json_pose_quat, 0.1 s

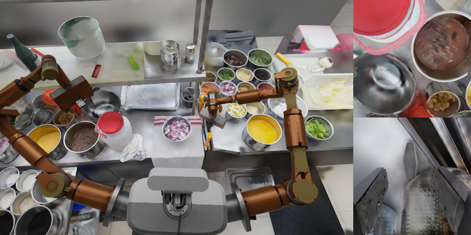R 489 -209 58, 27 -16 -95, 51 86 0, 32. L 389 462 338, -10 -10 -99, -72 70 0, 83. Camera -134 -2 1154, 51 1 -86, 3 -100 0
{"right": {"position": [0.489, -0.209, 0.058], "rotation": [0.152, 0.263, 0.952, -0.043], "gripper": 0.032}, "left": {"position": [0.389, 0.462, 0.338], "rotation": [0.063, 0.387, -0.920, 0.026], "gripper": 0.083}}

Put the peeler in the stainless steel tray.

{"right": {"position": [0.495, -0.214, 0.033], "rotation": [0.150, 0.264, 0.952, -0.044]}, "left": {"position": [0.388, 0.459, 0.336], "rotation": [0.062, 0.385, -0.920, 0.027], "gripper": 0.084}}
